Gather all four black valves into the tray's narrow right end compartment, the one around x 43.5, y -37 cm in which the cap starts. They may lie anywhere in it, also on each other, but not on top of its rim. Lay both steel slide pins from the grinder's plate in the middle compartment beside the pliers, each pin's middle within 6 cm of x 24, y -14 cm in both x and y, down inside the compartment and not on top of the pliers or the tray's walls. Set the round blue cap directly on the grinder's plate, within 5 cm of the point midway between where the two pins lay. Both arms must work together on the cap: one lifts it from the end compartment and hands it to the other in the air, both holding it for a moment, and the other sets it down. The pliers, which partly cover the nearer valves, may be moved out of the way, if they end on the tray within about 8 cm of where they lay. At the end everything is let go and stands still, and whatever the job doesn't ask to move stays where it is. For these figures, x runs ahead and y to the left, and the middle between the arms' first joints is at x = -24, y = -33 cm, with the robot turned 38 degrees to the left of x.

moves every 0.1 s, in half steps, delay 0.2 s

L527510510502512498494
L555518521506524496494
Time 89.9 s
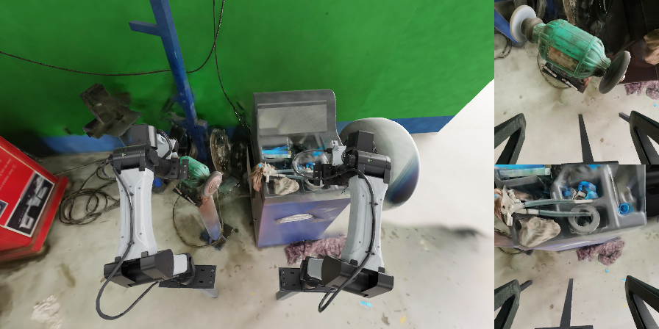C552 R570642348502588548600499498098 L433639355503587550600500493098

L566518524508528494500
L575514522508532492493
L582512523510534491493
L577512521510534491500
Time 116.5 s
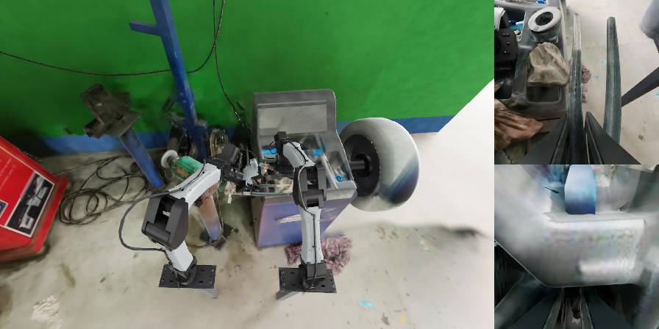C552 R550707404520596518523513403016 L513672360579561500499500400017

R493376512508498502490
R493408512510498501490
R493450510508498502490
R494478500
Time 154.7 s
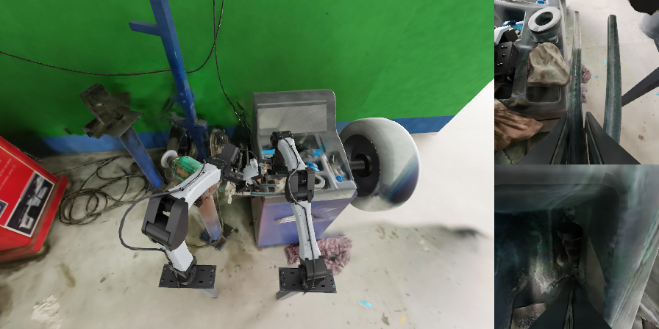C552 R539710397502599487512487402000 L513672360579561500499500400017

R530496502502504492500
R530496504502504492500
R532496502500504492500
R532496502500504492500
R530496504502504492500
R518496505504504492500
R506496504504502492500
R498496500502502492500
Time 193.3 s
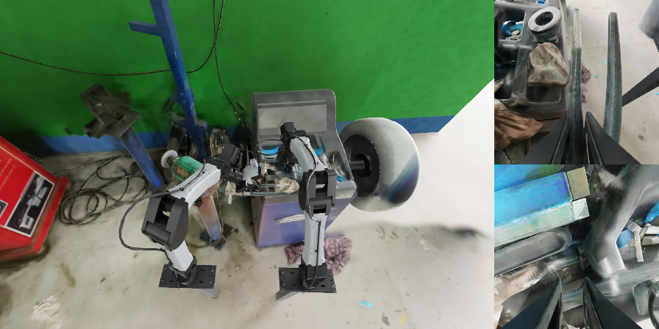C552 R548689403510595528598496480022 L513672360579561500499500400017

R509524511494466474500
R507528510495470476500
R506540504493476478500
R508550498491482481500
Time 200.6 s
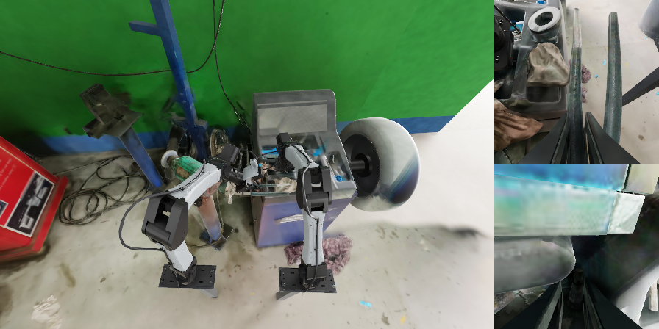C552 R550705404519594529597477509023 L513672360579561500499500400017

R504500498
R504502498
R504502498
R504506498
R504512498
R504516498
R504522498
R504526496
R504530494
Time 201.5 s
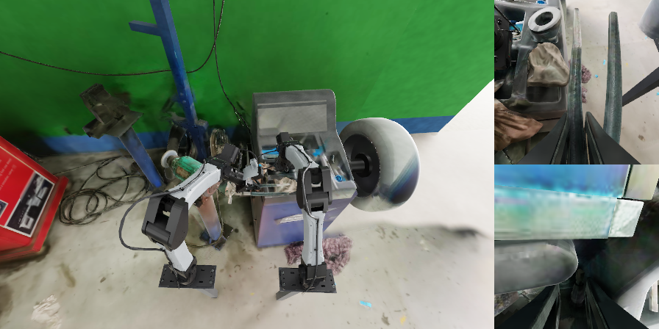C552 R550704405518594530597478509026 L513672360579561500499500400017

R505532490
R505532486494500496500
R505532486494500496500
R505532486494500496500
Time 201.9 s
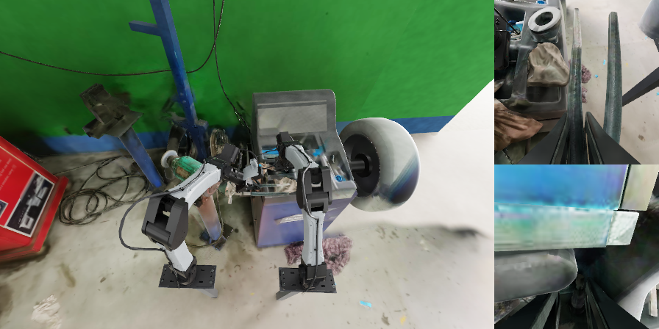C552 R550704406518593532597478508026 L513672360579561500499500400017

R505532484492500496500
R505532484492500496500
R505526486494500496500
R505522490494502496500
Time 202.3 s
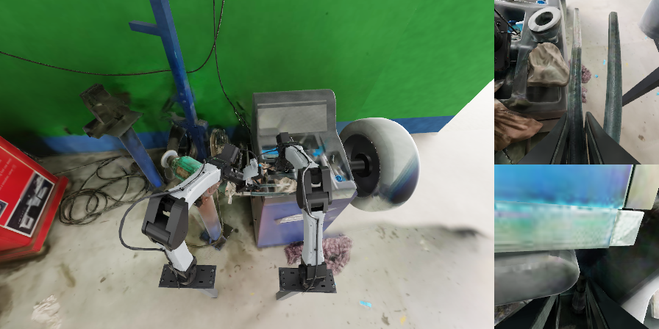C552 R550705406518593532597478508026 L513672360579561500499500400017

R506514494
R506514494
R506512494
R506512496
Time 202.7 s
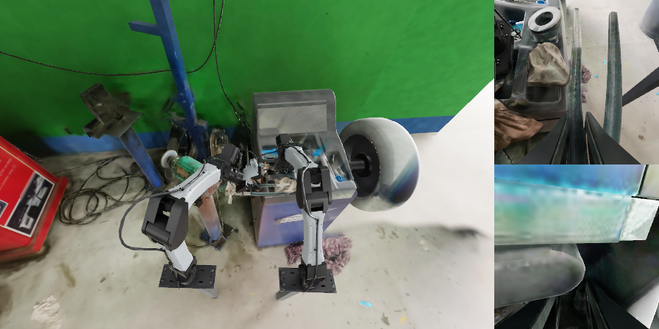C552 R549706405518593531597478509026 L513672360579561500499500400017

R506512496
R504512496
R504512496
R504512496
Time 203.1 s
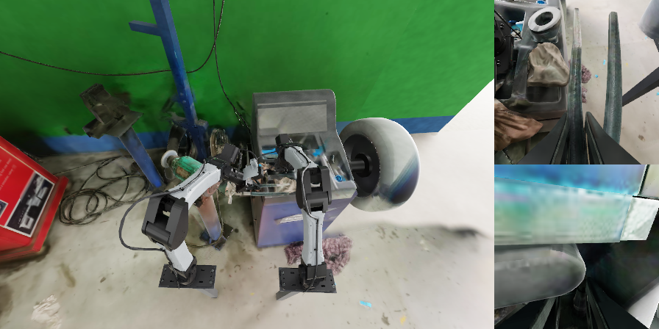C552 R550706405519593531597477509026 L513672360579561500499500400017

R504512496
R504510496
R504510496
R504510496
R504510496
R504510496
R504510494496500502495
R504512494494502502495
R502512492494500506492
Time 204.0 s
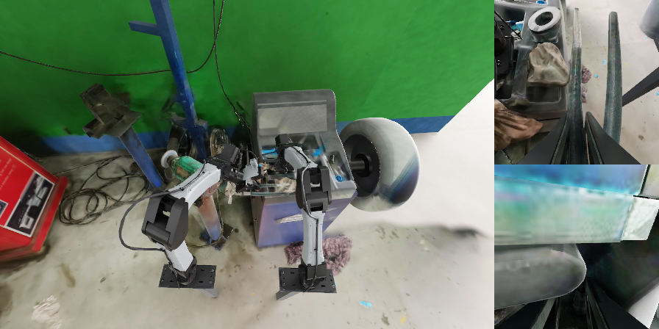C552 R550706405520593531597476509026 L513672360579561500499500400017

R498512494497500510495
R494514494497500512493
R491516490495500514495
R489516491495498516492
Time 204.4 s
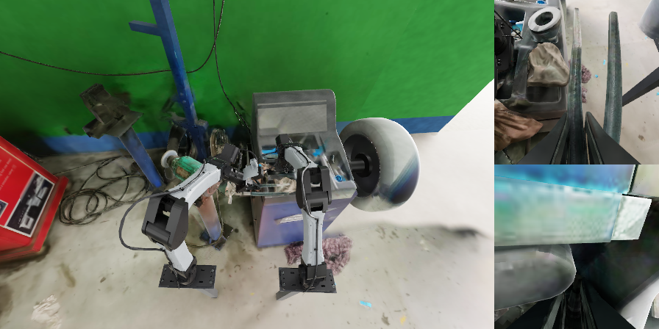C552 R551706405522593531596475508017 L513672360579561500499500400017

R487518489493498516493
R483518489495498516495
R483518489495498516495
R483518489495498514495
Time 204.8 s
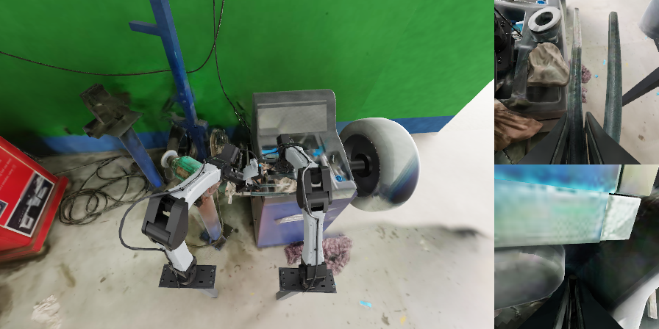C552 R552706405522592531596475507008 L513672360579561500499500400017

R483518489495498514504
R483518489495498514500
R483518489495498514500
R483518489495498514500
R483518489493498514500
R483518489495498514500
R483518491495498514500
R483518489495498514500
R483518489495498514500
R483518489495498514500
R483518489495498514500
R483518489495498514500
R489516491495498510508
R496516494496496506500
R498516496496496504500
R498516494496496504514
R498516494496496504506
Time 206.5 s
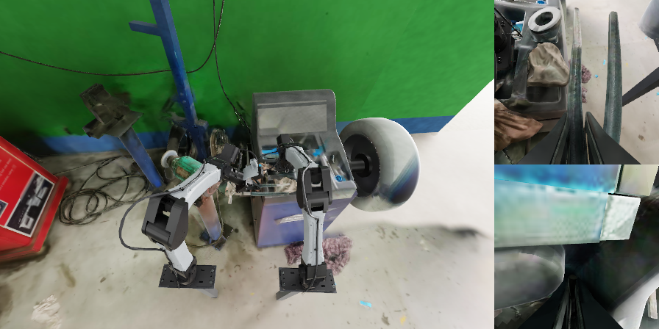C552 R552706405522592531597475507008 L513672360579561500499500400017

R502516494
R508516496
R504516494496498506500
R504516494496498506500
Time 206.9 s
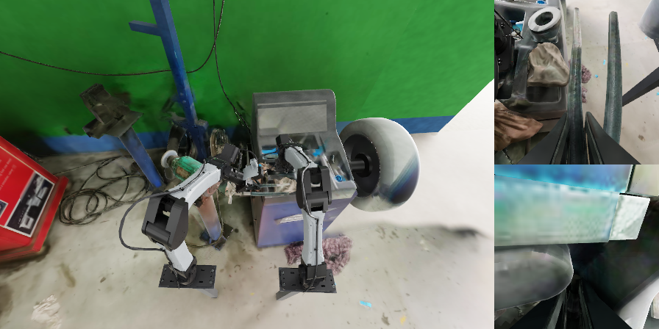C552 R551707405522592531596474508015 L513672360579561500499500400017

R504516494496498506495
R504516494496498506495
R500516494496498506494
R498518494496498506495
R498516494496498508495
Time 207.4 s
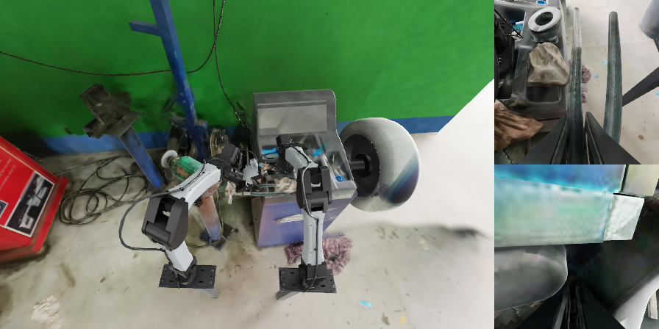C552 R552707405523592531596474508009 L513672360579561500499500400017

R498516494496498508495
R498516494496498508495
R498516494496498508505
R498516494496498506500
R498516494496498506500
R498516494496498508500
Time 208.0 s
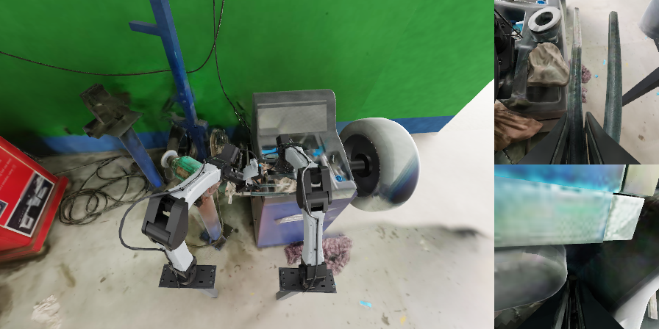C552 R552707405523592531596474508009 L513672360579561500499500400017

R498516494496498508500
R498516494496498506500
R498516494496498508500
R498516494496498508500
R498516494496498508500
R498516494496498508500
R498516494496498508500
R498516494496498508500
R498516494496498508500
R498516494496498508500
R498516494496498508500
R496506494496498508500
R496496494496498506500
R494484494496498508500
R494474498498498508500
R490456501501498510500
R488438503503498512500
R486416503505498516500
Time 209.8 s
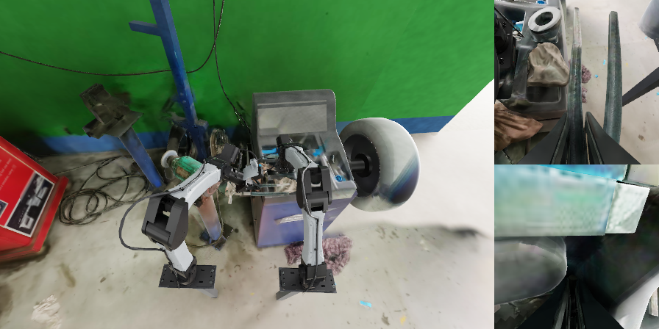C552 R552707404523593529596474508009 L513672360579561500499500400017

R486400503507498518500
R490386505511500521500
R479364521522498529506
R476376528524496525500
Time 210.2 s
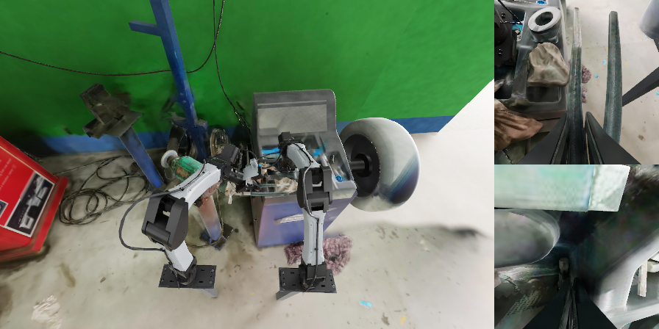C552 R553703401520596521597477509004 L513672360579561500499500400017

R500500500500500500506
R500500500500500500500
hold
R498478506
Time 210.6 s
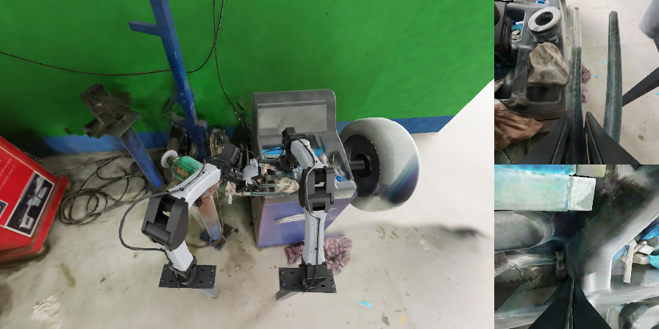C552 R554699400516597519598482508000 L513672360579561500499500400017

R498470508508500502500
R498470508508500502500
R493468512510500501514
R487464517514500501506
R487462519516500501500
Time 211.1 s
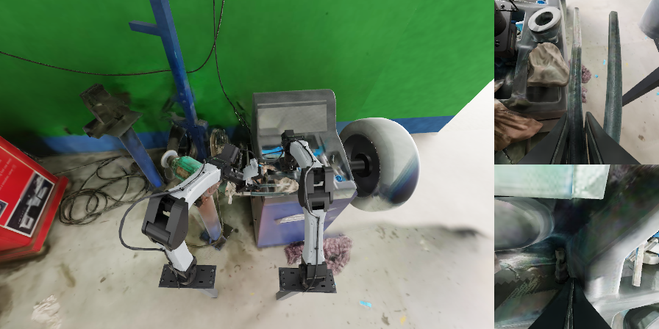C552 R554702399517597517598482509000 L513672360579561500499500400017

R485460523518500501500
R481462521516500503505
R477462521518500505513
R473462524520500505512
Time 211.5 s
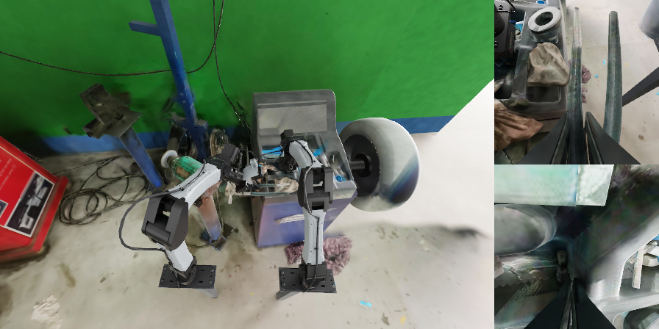C552 R553701400517597518598481509003 L513672360579561500499500400017

R477462521518500503505
R481460519518502503511
R477460523520500503511
R481460521520500503506
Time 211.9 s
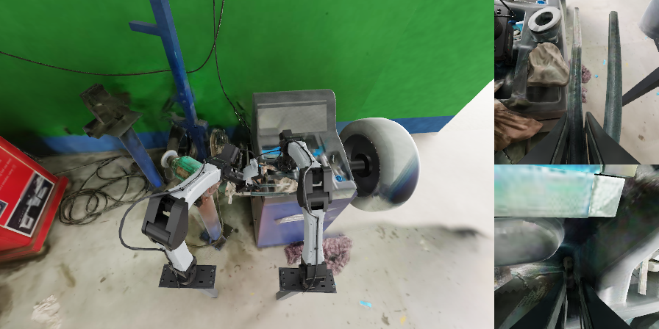C552 R551702402517596521598481509017 L513672360579561500499500400017

R487458515516502503500
R489456511514502503500
R489454511514502503500
R489454511514500503500
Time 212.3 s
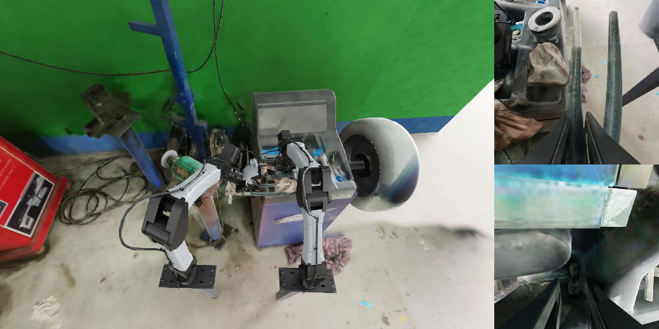C552 R550703403517596523598481509025 L513672360579561500499500400017

R489454511514500503500
R489454511514500503500
R489460509512500503500
R490472507508500504500
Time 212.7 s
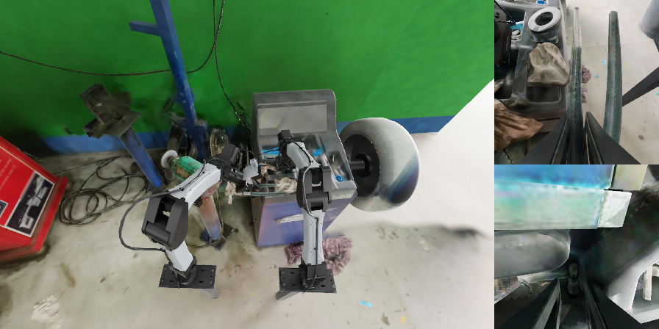C552 R550701403517595525598481507025 L513672360579561500499500400017

R492490502
R492502500
R492506500
R492506500
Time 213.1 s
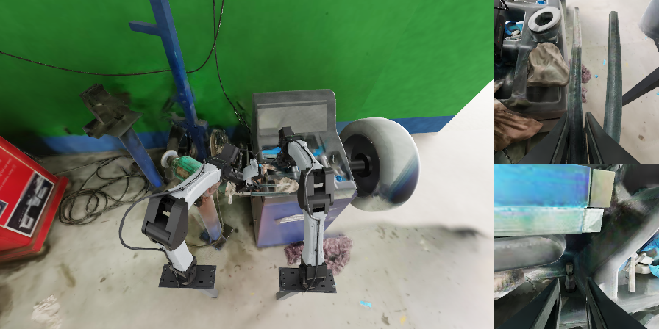C552 R551696404517594529598480506025 L513672360579561500499500400017

R492506500
R492506498
R492506498
R492506498
R494504498
R494504498
R496504500
R498504500
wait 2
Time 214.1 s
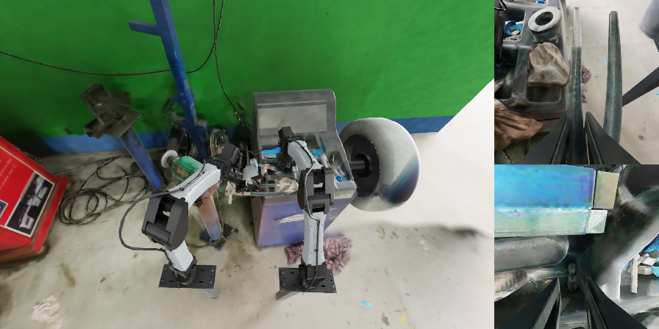C552 R550696405516594530598481506025 L513672360579561500499500400017

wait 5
R500514498
R502526498496500500500
R502534494
R502538492494500500500
R502538492492500500500
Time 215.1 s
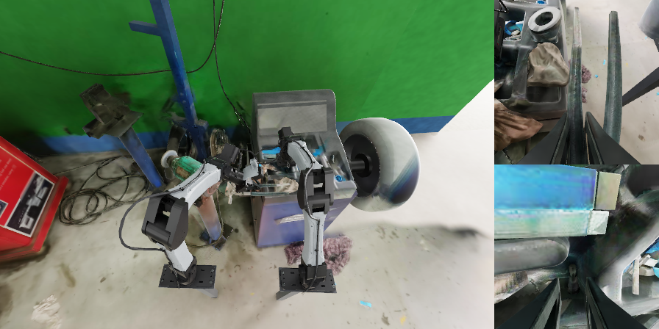C552 R550697405516594530598482506025 L513672360579561500499500400017

R502536494494500500500
R502536494
R504536492494502498500
R504534492494502498500
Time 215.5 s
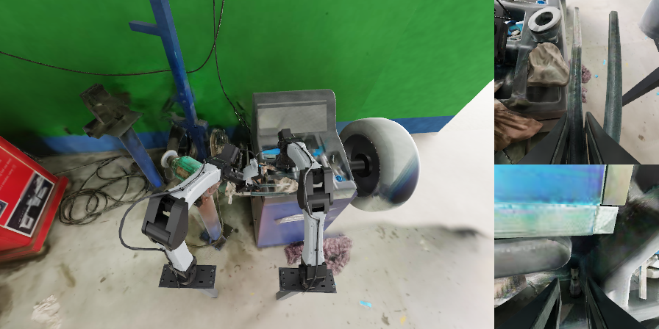C552 R549700405515594530598482506025 L513672360579561500499500400017

R504534494
R502532494
R502528492494500500500
R502524494
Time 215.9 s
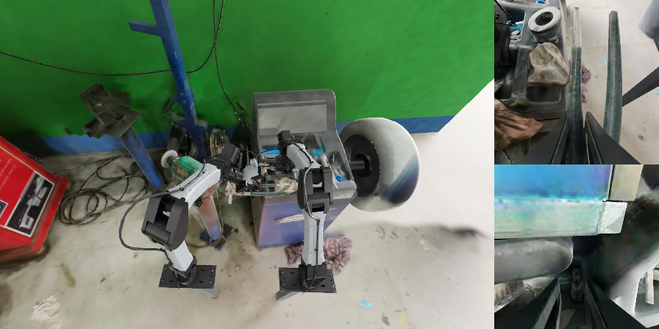C552 R549702404516594530598482506025 L513672360579561500499500400017

R502522494
R504522494
R504522494
R504518494
R502512498
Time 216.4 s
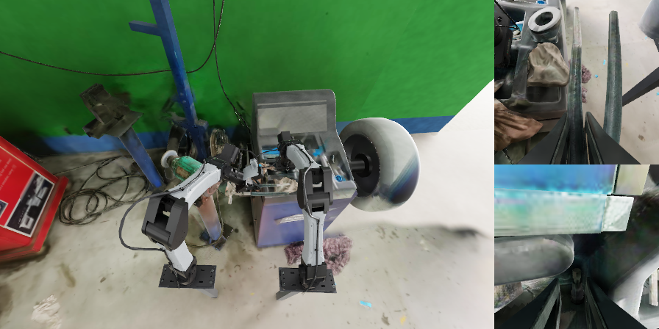C552 R550703404516594529598482506025 L513672360579561500499500400017

R502504500
hold
hold
hold
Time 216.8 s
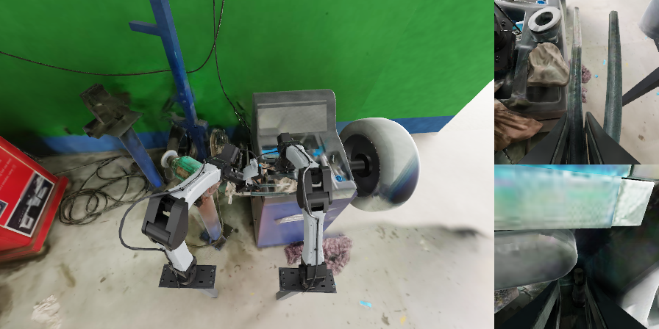C552 R550705403516595527598482506025 L513672360579561500499500400017

R502502500
R502504500498500500500
R502508500
R502510500
R502508500
R502504500
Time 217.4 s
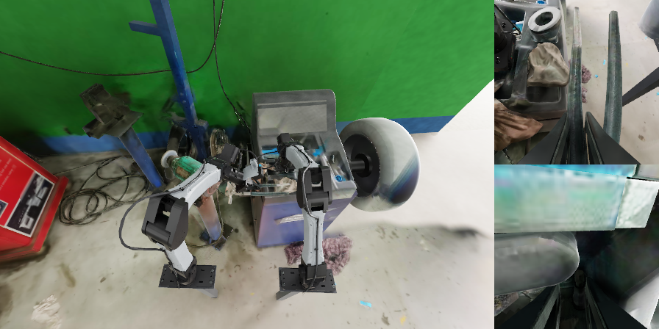C552 R549706404516595527598482506025 L513672360579561500499500400017

R502504500500500504500
R504504500498500508500
R502506498499498514492
R502506498497498518492
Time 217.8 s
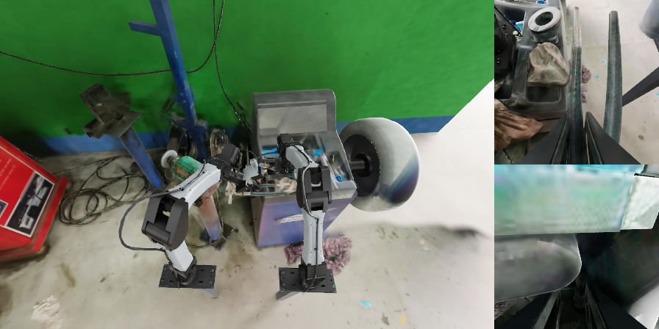C552 R549707404515595527598482506025 L513672360579561500499500400017

R500506496497498516494
R496506496497498512500
R498506496498498508500
R496506496498498508500
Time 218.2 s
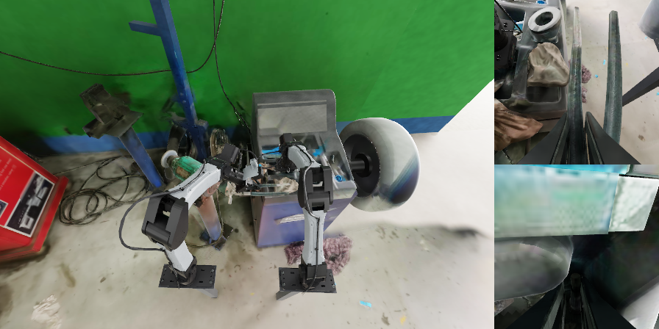C552 R550707404511596527599487506017 L513672360579561500499500400017

R498506496498498508500
R498506496498500508500
R498506496498500508500
R498506496498500508500
R498506496498498508500
R498506496498498508500
R498506496498498508500
R498506496498500508500
R498506496498500506500
R498506496498500506500
hold
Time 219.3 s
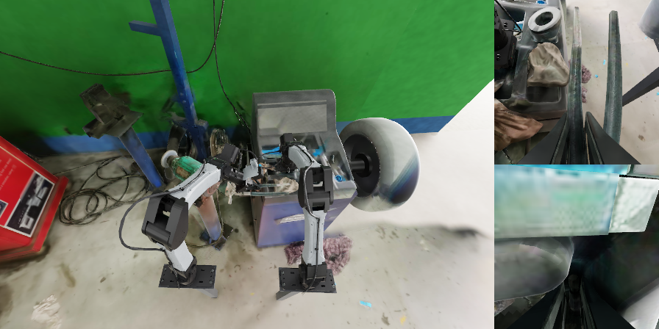C552 R550707404510596527599488506017 L513672360579561500499500400017

hold
hold
hold
R500500500
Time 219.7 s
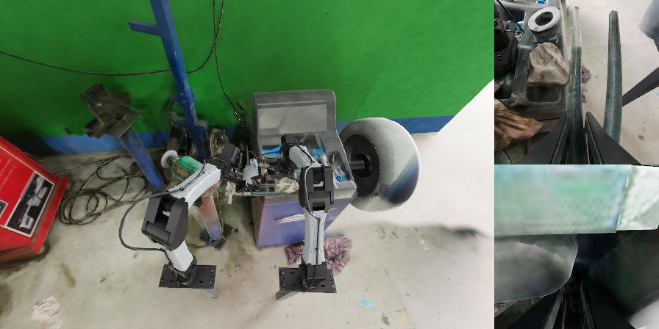C552 R549708404507596526599491507017 L513672360579561500499500400017

hold
R498502500
R498504500500500500500
R498506500
R498508498
R498506498
R498506496
R498504498
R498506496
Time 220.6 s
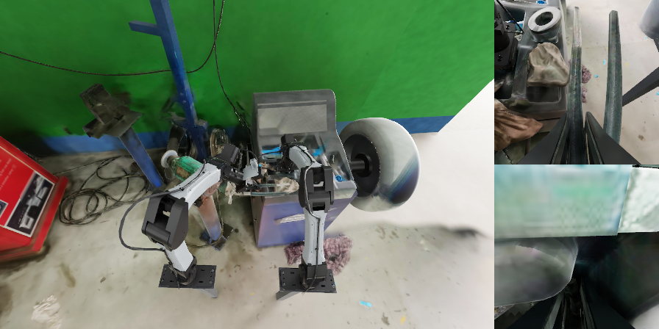C552 R549708404507596527599491507017 L513672360579561500499500400017

R498504498
R498504498
R498504498
R498504498
R500504498
R502504498
R502504498
R500504498
R500504498
R500504498498500500493
R502504498498500500493
R500504498498500500491
R500504498498500500492
R500504498498500500492
R500504498498500500493
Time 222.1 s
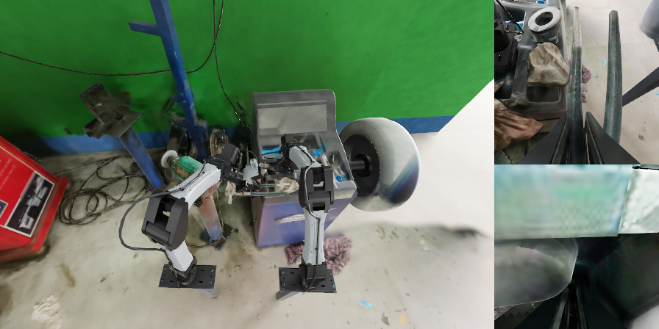C552 R549708404507596527599491507010 L513672360579561500499500400017

R500504498498500500495
R500504498
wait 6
R500494502500500500504
R498488502
R498478504
R498468504
R498454504
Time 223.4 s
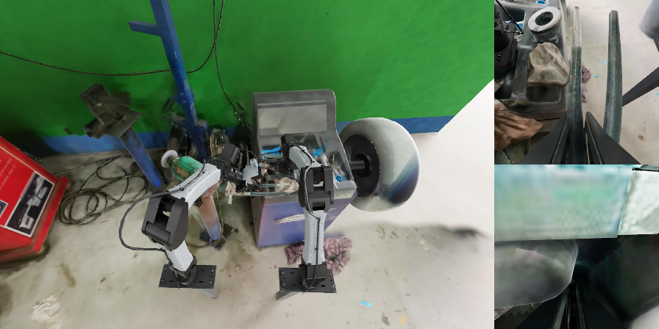C552 R549708404507596526599491507010 L513672360579561500499500400017

R498438504
R498418504506500502500
R498398504508500504500
R498380504512500503500
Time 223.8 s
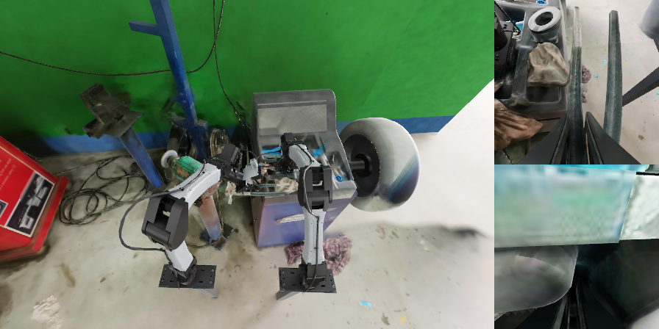C552 R549708404507597523599491507010 L513672360579561500499500400017

R496372504512500505500
R498388504514500503500
R498410506516500503500
R498428506516500501500
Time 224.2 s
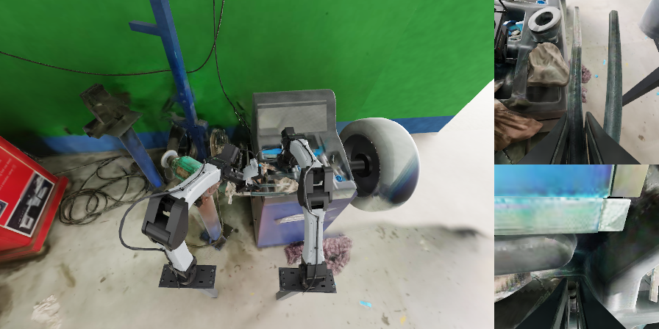C552 R549699404506598521599493507010 L513672360579561500499500400017

R498428506516500501500
R500428506516500501500
R500428506516500501500
R498430506516500501500
R498432506516500501500
R500440506514500501500
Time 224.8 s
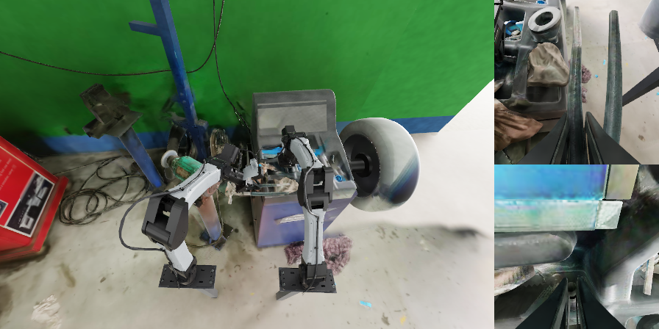C552 R549698403505598521599493507010 L513672360579561500499500400017

R501458512512500501500
R499480514508500502500
R498494508
R498500506
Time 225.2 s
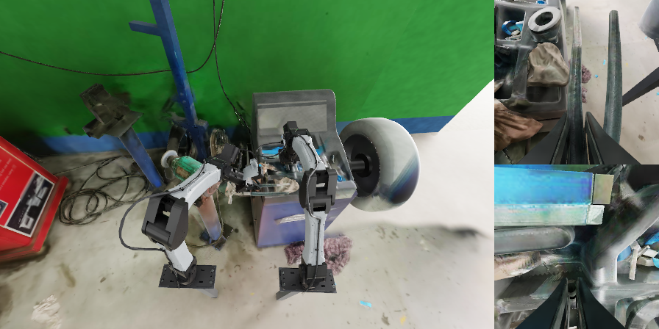C552 R549690403505597525599493507010 L513672360579561500499500400017

R498500506
R500500504
hold
hold
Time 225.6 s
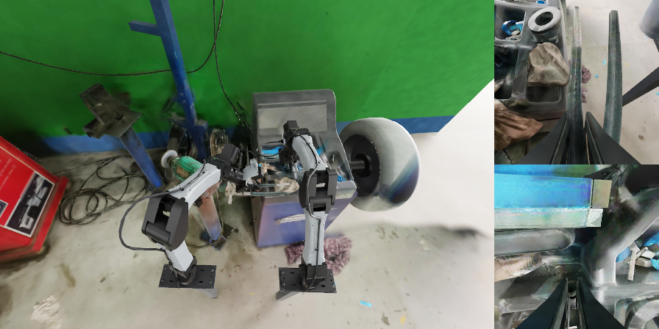C552 R549689403505596526599493507010 L513672360579561500499500400017

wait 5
R526488504502502496500 L519500517
R553474509504502494500 L538500534
R573460512504500492500 L551500551
R585464509504498492500 L561500556
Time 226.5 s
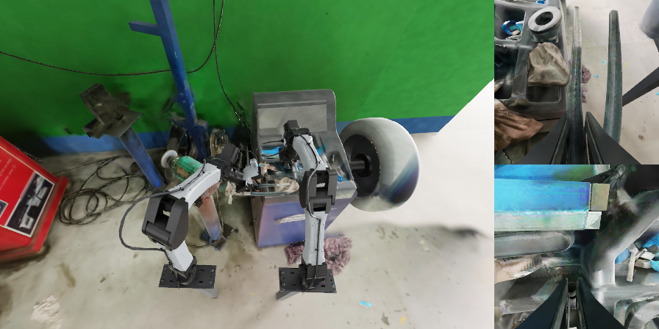C552 R550688404505596527600493506010 L513673361579561500499500400017

R585474511501496490500 L563498556
R581488507499494490500 L561496556
R581496509499494490500 L561496556
R583514509495494488500 L559498557502498500490
